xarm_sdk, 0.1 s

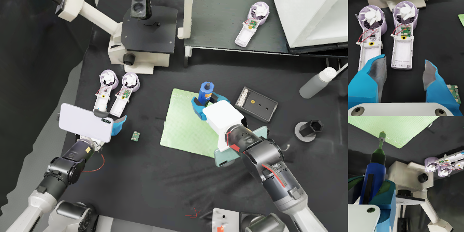R 352 -79 199, 62 37 -70, -53 85 -2, 31. L 339 212 46, 74 -19 -64, -24 -97 0, 52. Camera 58 -14 881, 33 2 -94, 7 -100 0
right.set_servo_cartesian([352.4, -79.0, 199.4, -178.1, 45.8, -146.6])
right.set_gripper_position(210)
left.set_servo_cartesian([338.5, 212.2, 45.9, 179.9, -50.2, -14.1])
left.set_gripper_position(348)

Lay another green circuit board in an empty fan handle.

right.set_servo_cartesian([352.3, -78.9, 199.4, -178.2, 45.8, -146.6])
right.set_gripper_position(0)
left.set_servo_cartesian([336.7, 214.9, 36.3, 180.4, -57.7, -13.2])
left.set_gripper_position(357)
